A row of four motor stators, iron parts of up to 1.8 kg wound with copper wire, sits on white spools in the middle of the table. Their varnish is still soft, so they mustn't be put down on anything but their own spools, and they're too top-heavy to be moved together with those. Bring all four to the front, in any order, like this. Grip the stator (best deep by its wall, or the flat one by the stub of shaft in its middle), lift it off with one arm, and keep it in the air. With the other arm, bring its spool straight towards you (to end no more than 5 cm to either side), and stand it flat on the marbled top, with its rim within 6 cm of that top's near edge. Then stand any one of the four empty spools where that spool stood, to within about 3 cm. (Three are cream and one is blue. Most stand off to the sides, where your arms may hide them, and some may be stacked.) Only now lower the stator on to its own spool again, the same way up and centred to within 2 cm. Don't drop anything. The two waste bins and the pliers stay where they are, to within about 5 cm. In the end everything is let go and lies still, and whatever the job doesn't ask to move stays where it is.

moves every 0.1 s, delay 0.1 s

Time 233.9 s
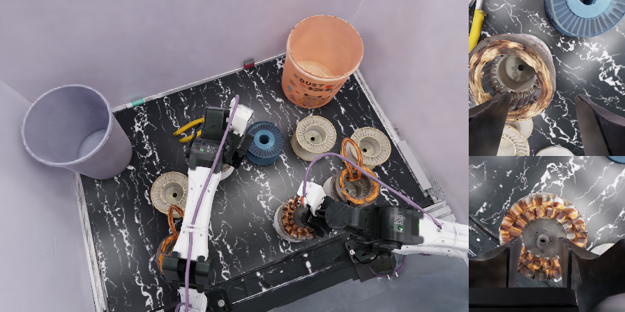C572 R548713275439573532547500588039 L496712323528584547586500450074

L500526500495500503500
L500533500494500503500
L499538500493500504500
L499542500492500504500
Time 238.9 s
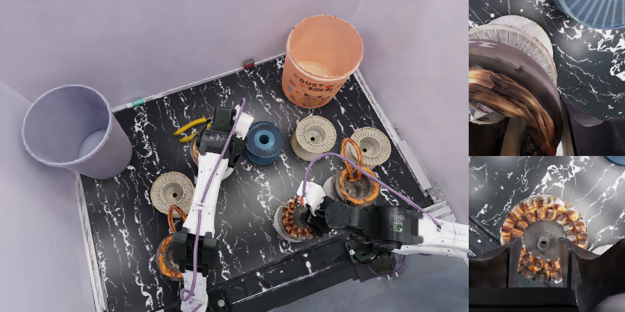C572 R547713275439572532547500588039 L496727322520593532587498450035

L500503501
L500508501
L500509501
L500509501
L500508501
L500508501
L500508501
L500508501
L500508501
L495502496499498500490
L489497490499496500490
R494500503 L479490482499493500490
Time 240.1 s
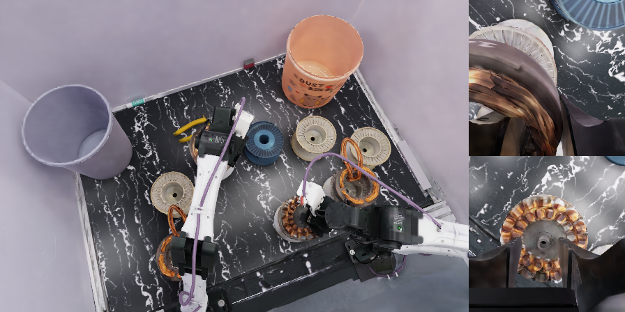C572 R547713275439572532547500588039 L496726323521592534587499450035

R488500507500499500500 L471482474500491499490
R485500508 L468473472501490499490
R474496514501497502507 L461464472504488499490
R463491518502496504507 L459461473505488499490
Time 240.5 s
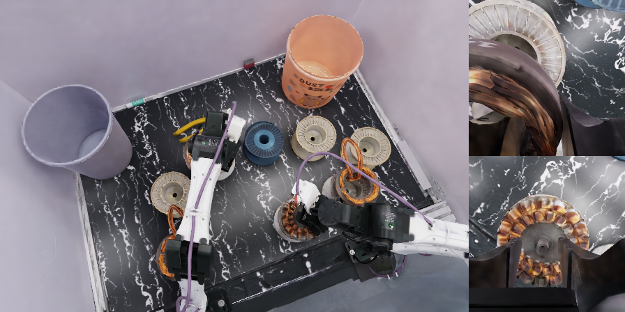C572 R544718277443576531547500588043 L486724317518592534591498458035

R460487519502495505505 L464469474503490500490
R454485521503495507506 L465478473501490500490
R452484522503494508505 L465487473499490500490
R449484524503494508500 L466493471497491500490
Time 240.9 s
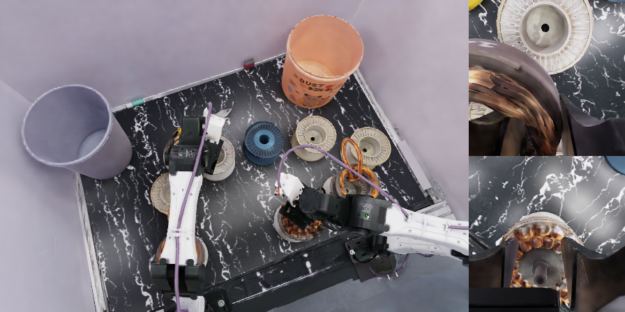C572 R534720283443577528545500589050 L475717313514591540595499468035

R447486525503493508506 L464492471497490500490
R448487526504493508506 L463489471498490500490
R449487525504493508500 L464486471500491500490
R449486526504493508506 L465486468500491500490
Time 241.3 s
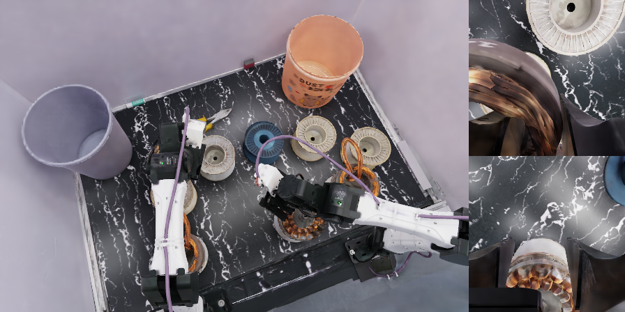C572 R521722290442577526542501591056 L463714308510590542598499479035

R448486526504493508505 L467487467499492499490
R449487527504494508500 L468489468498492499490
R449489527504494507506 L469491469498493499490
R450489527504493507506 L470494470498494499490
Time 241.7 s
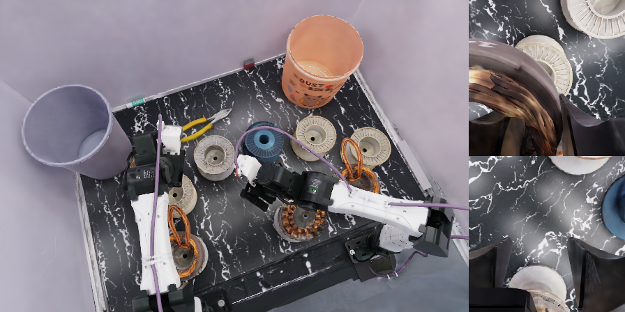C572 R510724297440576524539501592062 L453710302505590544599500490035

R450489526504493507500 L472495471498495499490
R451490527504493508506 L478496474498497498490
R452491527504494508505 L484497478498498498490
R453492526504494507500 L490499481499499498490
